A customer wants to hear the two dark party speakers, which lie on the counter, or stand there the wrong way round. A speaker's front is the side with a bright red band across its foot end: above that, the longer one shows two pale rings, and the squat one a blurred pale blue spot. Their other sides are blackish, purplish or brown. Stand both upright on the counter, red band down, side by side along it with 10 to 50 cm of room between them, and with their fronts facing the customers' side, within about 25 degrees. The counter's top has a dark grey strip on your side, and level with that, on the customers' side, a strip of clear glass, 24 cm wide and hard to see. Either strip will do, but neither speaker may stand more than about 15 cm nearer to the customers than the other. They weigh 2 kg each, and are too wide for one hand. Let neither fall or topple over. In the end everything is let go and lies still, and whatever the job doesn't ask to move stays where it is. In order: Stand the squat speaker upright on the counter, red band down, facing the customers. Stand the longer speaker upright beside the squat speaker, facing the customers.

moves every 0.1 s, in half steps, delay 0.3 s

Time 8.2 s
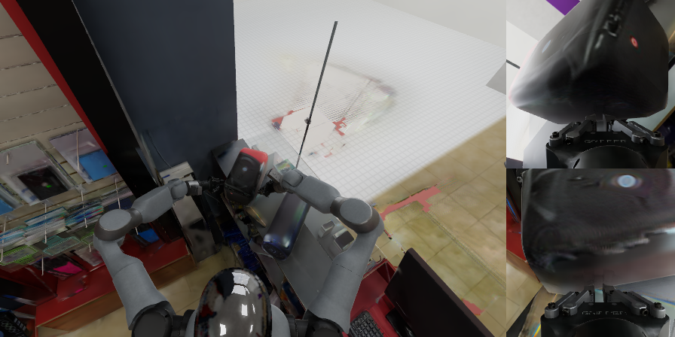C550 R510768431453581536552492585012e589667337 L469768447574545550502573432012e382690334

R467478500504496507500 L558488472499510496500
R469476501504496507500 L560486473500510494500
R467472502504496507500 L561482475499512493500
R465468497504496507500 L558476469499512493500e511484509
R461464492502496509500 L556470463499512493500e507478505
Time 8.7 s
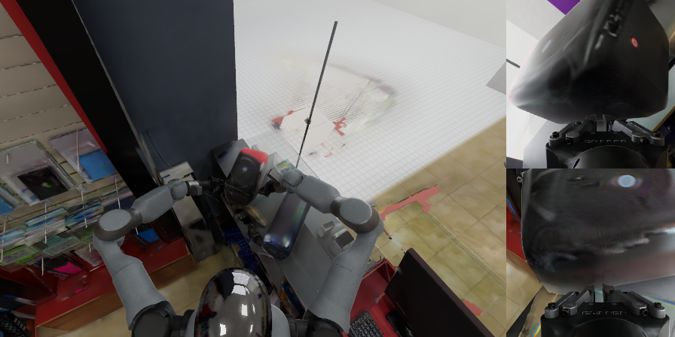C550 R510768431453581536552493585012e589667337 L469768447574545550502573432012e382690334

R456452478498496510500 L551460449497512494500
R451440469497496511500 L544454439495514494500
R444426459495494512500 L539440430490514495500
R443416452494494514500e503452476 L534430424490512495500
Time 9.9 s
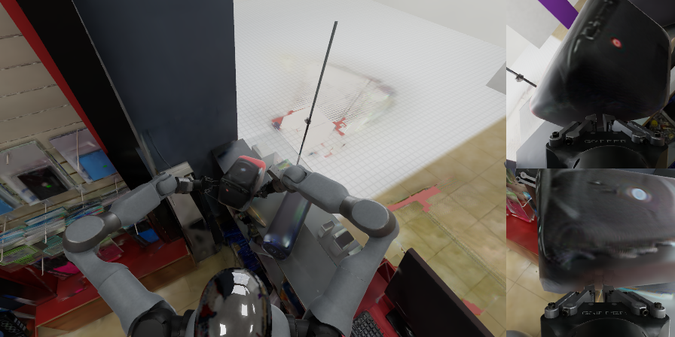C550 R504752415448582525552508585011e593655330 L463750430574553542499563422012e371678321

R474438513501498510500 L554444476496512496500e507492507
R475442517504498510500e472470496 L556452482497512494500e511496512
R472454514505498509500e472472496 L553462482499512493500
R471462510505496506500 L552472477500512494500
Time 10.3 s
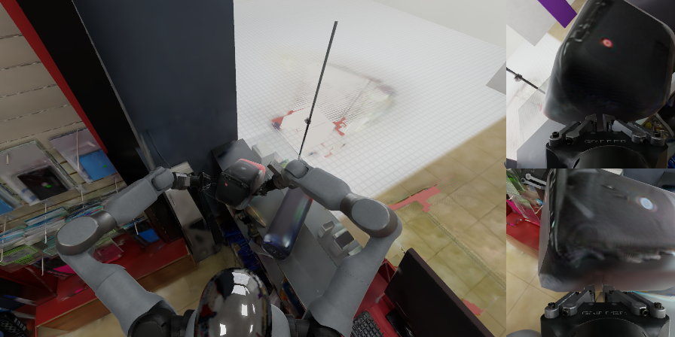C550 R503742411445581519551515585011e590648327 L462742428573556539498559419012e370675318

R467466505505496509500 L550476474500512494500
R467466505505496509500 L551476473500512494500
R467468505505496509500 L551476473500512494500
R467466505505496509500 L551476473500512494500
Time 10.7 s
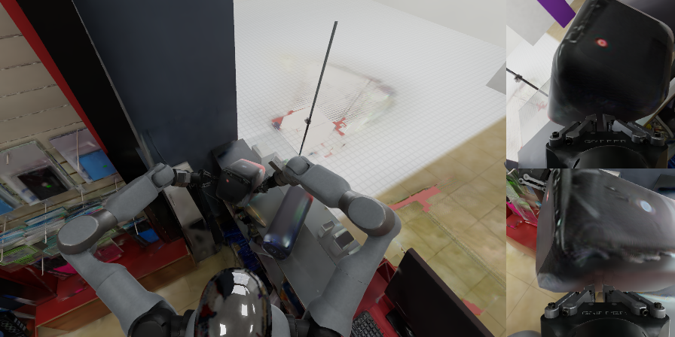C550 R503740413445581519552515584011e587645327 L463739429573556538498558419012e370675319

R467466505505496509500 L551476473500512494500
R467468505505496509500 L551476473500512494500
R469468504505496509500 L551476473500512494500
R469468504505496509500 L551476473500512494500
R467468505505496509500 L551476473500512494500
R467468505505496509500 L551476473500512494500
R468464507505496509500 L551472476500510494500
R471460507507498510500 L552468477500510494500
R475450514508498512500 L555460486502512493500
R479444522506498513500e485478492 L557452492502512493500
R481438530508500515500e478476493 L558448502502510493500
R483442534509500510500 L559450506502510493500
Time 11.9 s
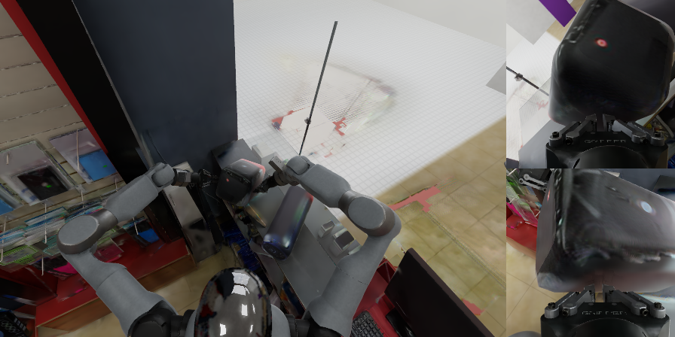C550 R503739413444581520552515584011e587645326 L463739429573557539498558418012e371675320

R481446533509500510500 L559456506502510493500
R480450531508498512500 L556460506502510493500
R480454529506498513500 L555464502500512494500
R478460520507498510500 L553470490500512494500
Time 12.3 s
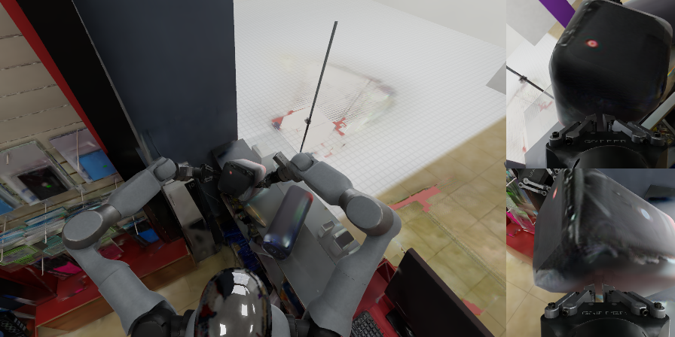C550 R506735418442579522553515583011e585643326 L465734434573556539499558419012e374673323

R478462520508498509500e483488499 L553472493502510493500
R479462524507498510500e481490503 L557470497502510493500
R483460532508498509500 L561468505502510493500
R480462526508498509500 L557472497500510494500
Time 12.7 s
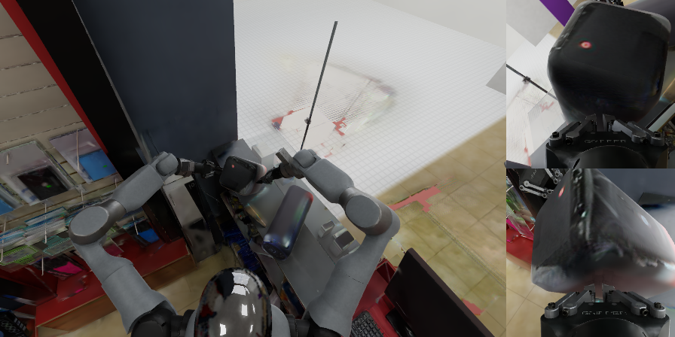C550 R507732422440577524554516583011e585644327 L467731438573556539499558419011e377672326

R479466524507498510500 L554476497500512494500
R479468527507498510500 L557478500500512494500
R481468530508498509500 L558478505500510494500
R480470529505498509500 L559480503500510494500
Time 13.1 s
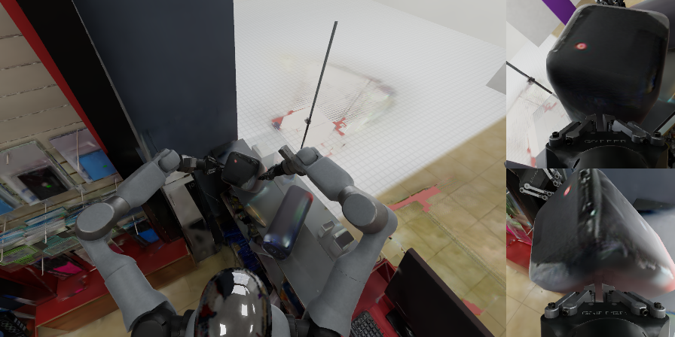C550 R509731426440575526554515583011e583644327 L468730443574555540500559419011e380672329

R476474516504498507500 L554482492500510494500
R476474519505498506500 L554484492500510494500
R478476520505498509500 L557486497500512494500
R480476526505498509500 L559486503500512494500
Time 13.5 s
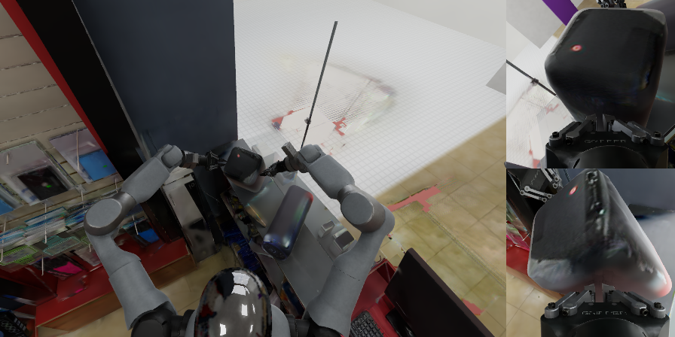C550 R511729432438574528555515582011e583646329 L471728448574554540500559419011e385673333

R479478524505496509500 L558488505499510496500
R475478517505496509500 L553490496499510496500
R475480517505496509500 L553492496499510496500
R475482520505496509500 L554494500500510494500
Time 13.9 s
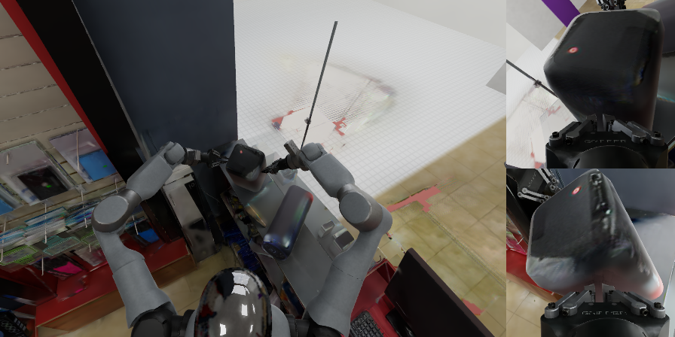C550 R514729436438572530557514581011e583648331 L473727452575553540500560420011e388674337

R475482523504498507500 L555496504502510496500
R472482520504498507500 L554496500499508496500
R469484517504496507500 L553498496497508497500
R467484514504496507500 L553500493499510496500
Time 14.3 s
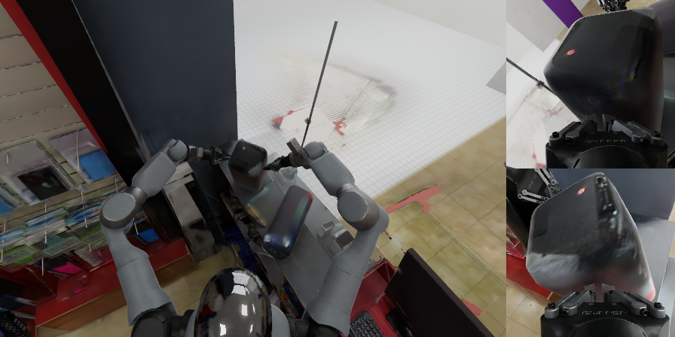C550 R516729441437571533557513581011e582651333 L475727457576552540501560420011e393675340

R468486512504496507500 L553500493499510496500
R465486509504494507500 L551500491499510496500
R466486507504494507500 L550502490499510499500
R464486505504496507500 L550502487499510499500
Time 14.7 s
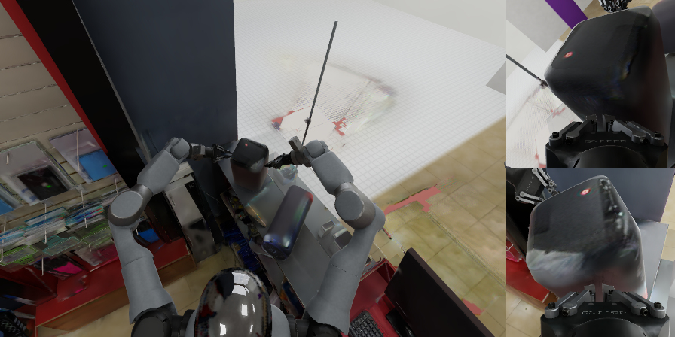C550 R518729446437570535559513580011e582653335 L477727461576551541502561421011e397676343

R464486505503496506500 L552502486497510497500
R463486504501494507500 L550502484497510497500
R463486501501494507500 L549502483497510497500
R463486501501494507500 L551502482499510496500
